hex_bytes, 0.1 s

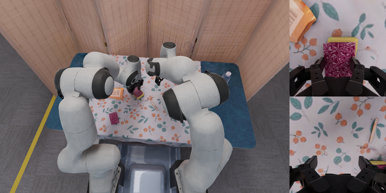R 129 969 698, 0 100 0, -76 0 -65, 85. L -69 1055 673, -1 100 -2, 77 2 64, 52. Camera 1105, 0 86 51, 100 0 0

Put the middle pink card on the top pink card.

80080080080080080000A80080080080080080069C
